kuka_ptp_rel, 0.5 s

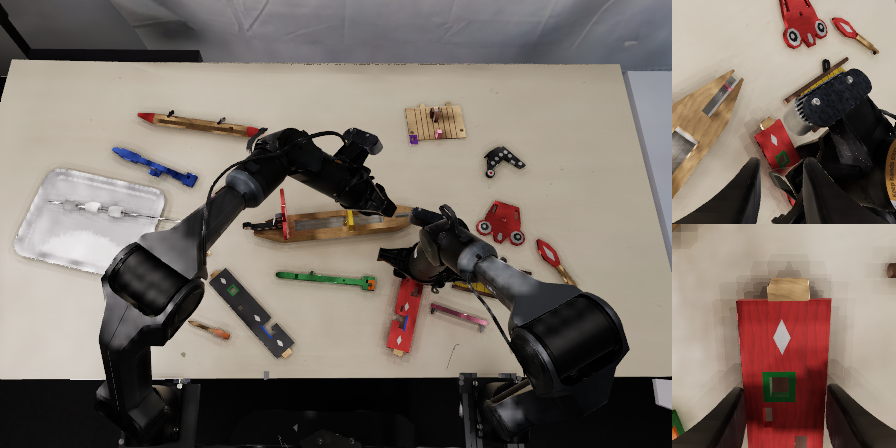R joints 27 100 -45 6 41 38, 236 -167 29, 0 3 -100, -26 -96 -3, 43. L joints -35 119 -95 -49 57 28, 324 -96 162, -8 -70 -71, -61 -52 59, 20. Camera 7 2 933, 34 -2 -94, 0 -100 2

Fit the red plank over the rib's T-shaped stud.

R: PTP_REL {A1 0.08, A2 0.05, A3 -0.06, A4 0.00, A5 -0.02, A6 0.09}
R: GRIP(0.0)
L: GRIP(20.8)
